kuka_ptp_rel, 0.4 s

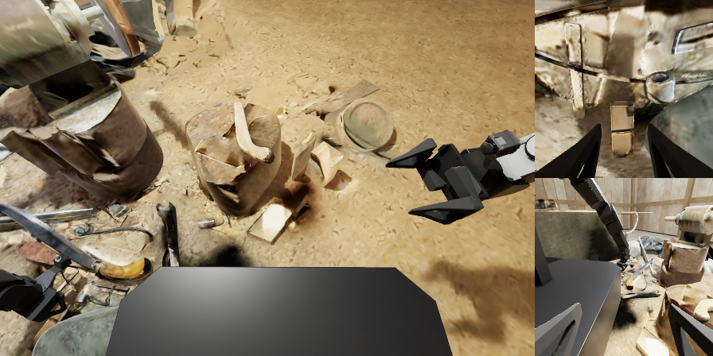R joints -33 60 55 -90 -20 67 -46, 401 -201 418, -16 99 -1, 99 16 0, 85. L joints 13 -57 -75 40 60 -27 -24, 238 583 44, -15 2 -99, -36 -93 4, 45. Torso joints 328. Base. Camera 217 24 759, 50 0 -87, 0 -100 1

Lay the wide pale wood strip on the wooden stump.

R: GRIP(84.6)
L: PTP_REL {A1 1.08, A2 4.65, A3 -0.94, A4 -9.92, A5 -1.70, A6 -2.92, A7 2.99}
L: GRIP(44.2)
